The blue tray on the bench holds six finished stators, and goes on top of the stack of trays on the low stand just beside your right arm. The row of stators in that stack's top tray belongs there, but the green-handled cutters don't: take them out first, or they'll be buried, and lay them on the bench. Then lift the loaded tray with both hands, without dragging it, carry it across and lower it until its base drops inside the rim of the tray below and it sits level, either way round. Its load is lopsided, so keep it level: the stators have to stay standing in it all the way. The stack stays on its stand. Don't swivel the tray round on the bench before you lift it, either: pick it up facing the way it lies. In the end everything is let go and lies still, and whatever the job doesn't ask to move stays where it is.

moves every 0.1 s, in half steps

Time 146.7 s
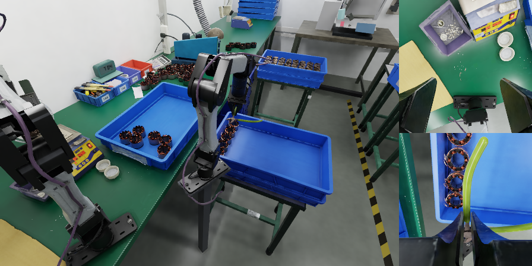C541 R538635439507595530595503467009 L374592360473588538578497563087

R415498480487500500491
R433500480490502500491
R435502477490504500491
R432504477488506499491
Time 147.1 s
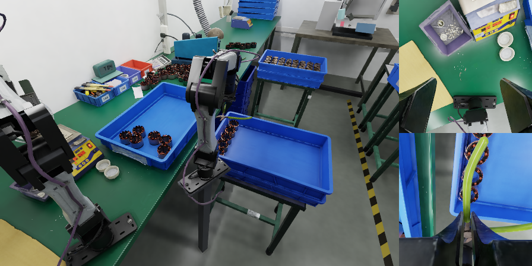C541 R526632440505595530596504473009 L374592360473588538578497563087

R418504479490502497491
R437506481490504497491
R441508479490506497491
R440510480490508497491
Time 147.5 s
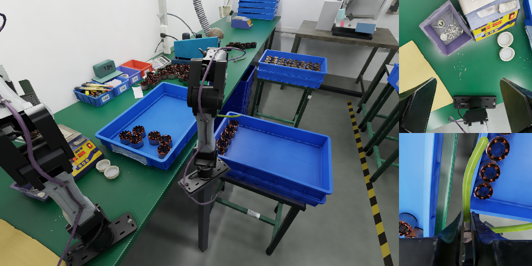C541 R514630440503596529597504477009 L374592360473588538578497563087

R423508483491504496491
R441506486494504495491
R445506487494506495491
R443504490495508494491
